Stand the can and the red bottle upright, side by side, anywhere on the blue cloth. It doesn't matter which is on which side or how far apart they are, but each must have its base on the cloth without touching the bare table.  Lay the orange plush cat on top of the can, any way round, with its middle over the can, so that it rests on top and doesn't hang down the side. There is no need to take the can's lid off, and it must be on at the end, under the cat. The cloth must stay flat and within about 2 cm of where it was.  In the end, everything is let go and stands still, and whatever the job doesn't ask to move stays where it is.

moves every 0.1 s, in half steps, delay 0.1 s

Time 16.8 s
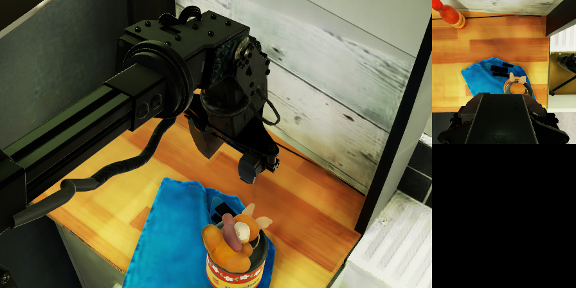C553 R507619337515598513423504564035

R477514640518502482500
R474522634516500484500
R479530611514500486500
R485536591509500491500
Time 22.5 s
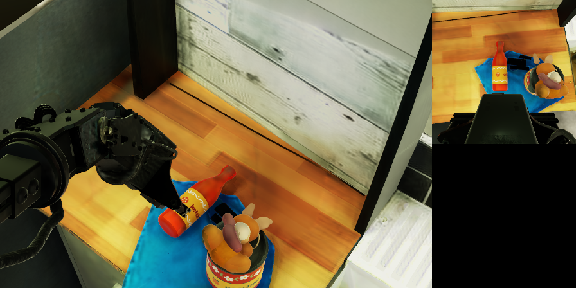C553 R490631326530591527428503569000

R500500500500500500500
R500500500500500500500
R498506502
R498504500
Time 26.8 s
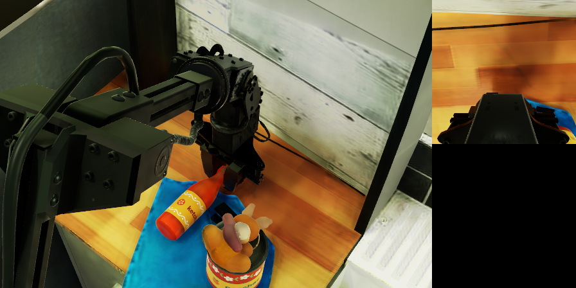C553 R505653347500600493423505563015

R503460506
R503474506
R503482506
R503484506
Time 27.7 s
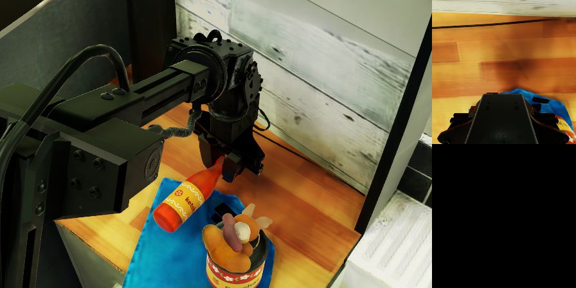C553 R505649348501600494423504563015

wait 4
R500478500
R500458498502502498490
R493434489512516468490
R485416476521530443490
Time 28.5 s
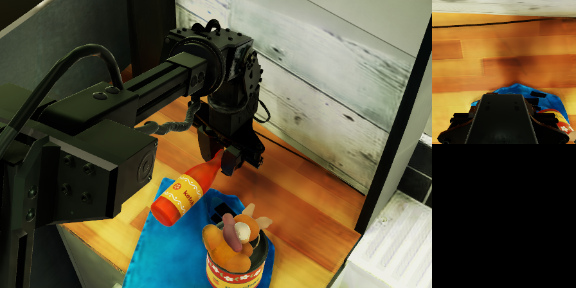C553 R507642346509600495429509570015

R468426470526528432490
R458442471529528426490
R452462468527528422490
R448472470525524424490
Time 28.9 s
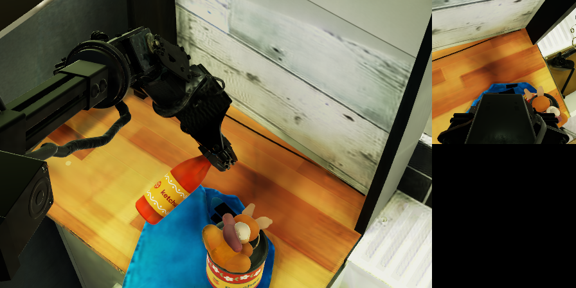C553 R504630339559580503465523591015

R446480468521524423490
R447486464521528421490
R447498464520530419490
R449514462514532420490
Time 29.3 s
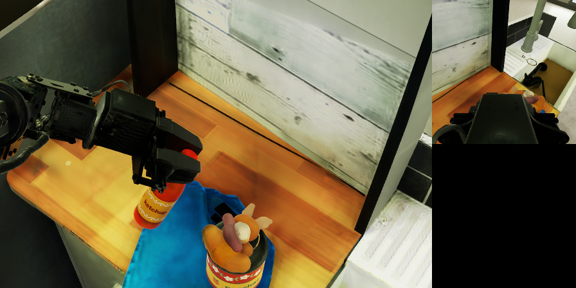C553 R497623330593536490507509599015

R460538471505522441490
R472552483499514460490
R487548492494506481490
R494542499493500495490
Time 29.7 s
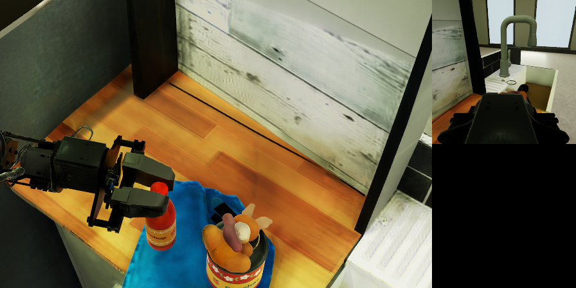C553 R492629326597506478522500598015

R498528496
R498516498
R498512498
R500512498
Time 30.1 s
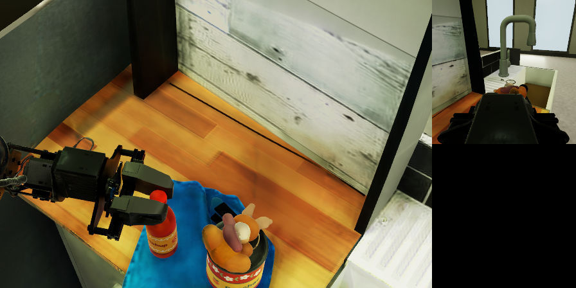C553 R492631326597505478522500598015

R500512498
R498512498
R498510498
R500508498
R500508498
R500506498
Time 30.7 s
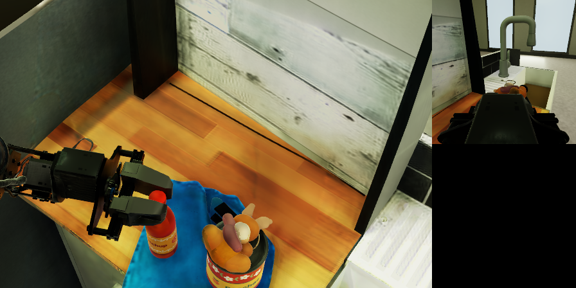C553 R492631326597504478522500598015

R500504498
R500504500
R500504500
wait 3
R500502500498500500518
R500502498498500500518
R500502498500500500514
R500488502
R500488504
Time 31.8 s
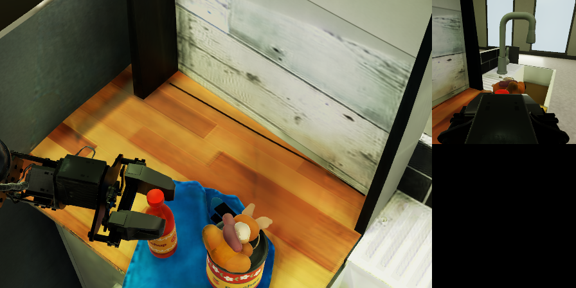C553 R492633325597505477523503597031

R500490504
R500494500
R500476500
R500458502
R496430497502500500517
R491416491504498500517
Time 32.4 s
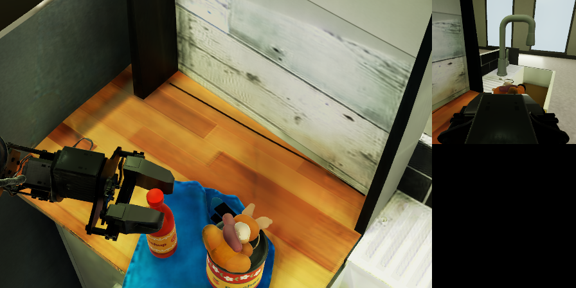C553 R491627325597506476523503597038

R490430487506498499510
R486452484
R491476489
R496488497
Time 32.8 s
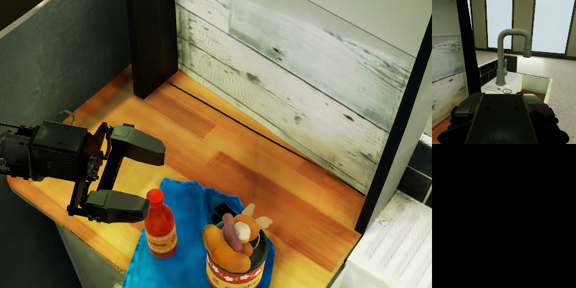C553 R489618323597506478522501598047

R500494498
R500496498
R500496496
R500496496
R500496498
hold
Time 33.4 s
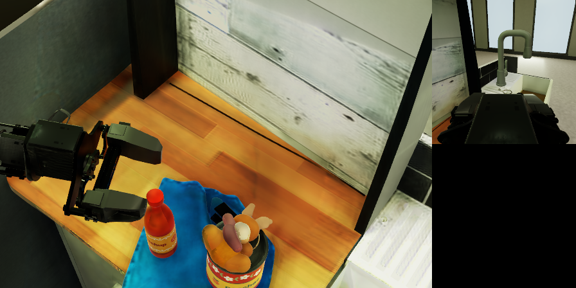C553 R489617323597506478522501598047

hold
hold
hold
hold
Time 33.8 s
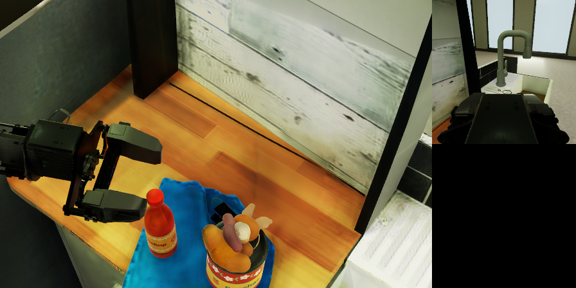C553 R489617323597506478522501598047

hold
hold
hold
hold
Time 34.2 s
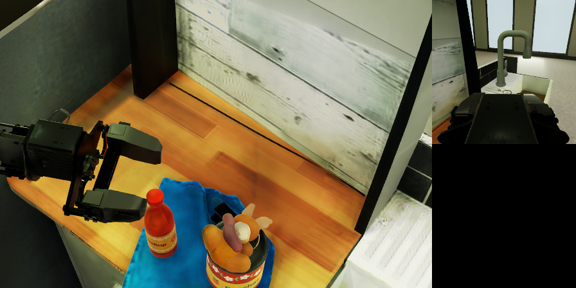C553 R489617323597506478522501598047

hold
hold
hold
hold
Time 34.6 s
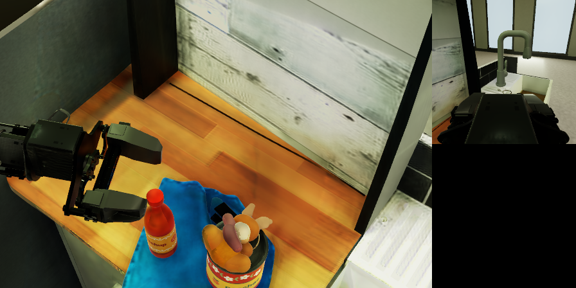C553 R489617323597506478522501598047

done
